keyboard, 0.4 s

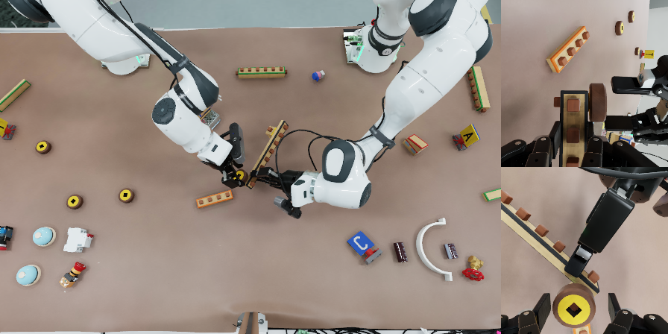R -49 906 310, 47 87 -15, 12 -24 -96, 68. L 4 931 317, -80 51 33, -49 -86 14, 31. Camera 1038, -2 94 35, 100 2 0

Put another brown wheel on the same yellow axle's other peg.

R> a36 r26 w2 i2 e3 j1 x1 L> s1 x31
